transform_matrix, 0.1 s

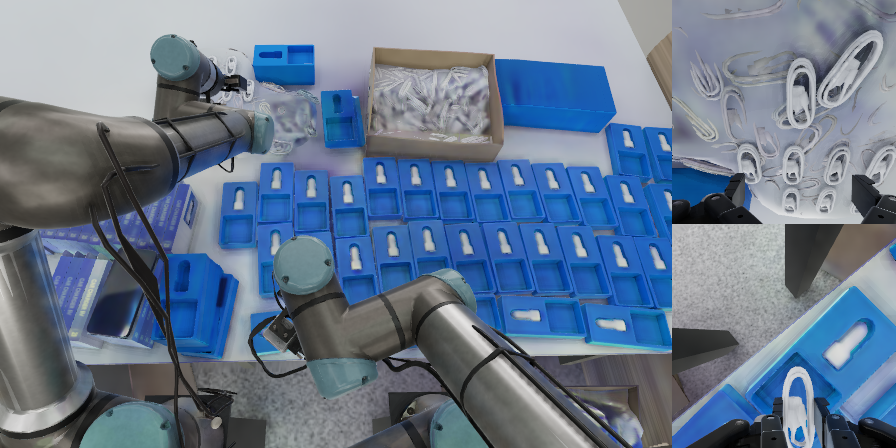R 205 -4 66, 0 0 -100, 62 78 0, 28. L 770 228 94, 57 1 -82, 0 100 1, 87. Camera 24 -38 849, 44 -2 -90, -1 -100 1
right matrix: -0.782 0.623 0.002 0.205 0.623 0.782 0.003 -0.004 0.000 0.004 -1.000 0.066; gripper: 0.028
left matrix: -0.819 -0.005 0.573 0.770 0.000 1.000 0.009 0.228 -0.573 0.007 -0.819 0.094; gripper: 0.087

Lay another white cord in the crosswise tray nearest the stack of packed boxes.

right matrix: -0.782 0.623 0.001 0.205 0.623 0.782 0.002 -0.004 0.000 0.003 -1.000 0.066; gripper: 0.000
left matrix: -0.818 -0.006 0.575 0.772 0.000 1.000 0.009 0.227 -0.575 0.007 -0.818 0.091; gripper: 0.088
